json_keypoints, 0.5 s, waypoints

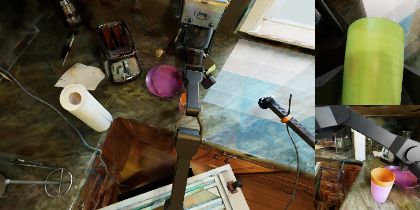R 572 -368 30, 44 -65 -62, -90 -36 -25, 65. Camera 149 2 758, 38 -11 -92, -29 -96 0
{"arm": {"points": [519.4, -289.6, 104.1, 609.7, -352.3, 40.1, 533.5, -383.3, 19.1]}}

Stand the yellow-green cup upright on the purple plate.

{"arm": {"points": [511.9, -285.4, 105.8, 599.9, -349.0, 41.0, 528.3, -378.0, 21.3]}}
